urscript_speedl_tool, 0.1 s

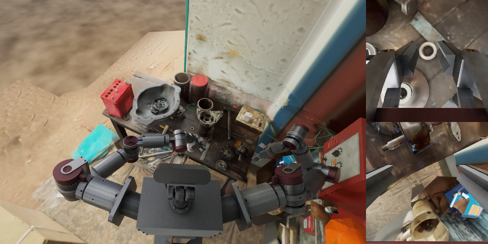R 484 1066 489, -1 95 30, 78 -18 60, 82. L 163 1181 590, 47 86 20, 39 0 -92, 27. Camera 1208, 2 83 56, 100 -2 0

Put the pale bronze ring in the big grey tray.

speedl(in_tool([0.000, 0.000, 0.000, 0.00, 0.00, 0.00]), a=5) # right
rq_move(1) # right
speedl(in_tool([0.056, -0.126, -0.159, 0.09, 0.06, -0.18]), a=5) # left
rq_move(255) # left
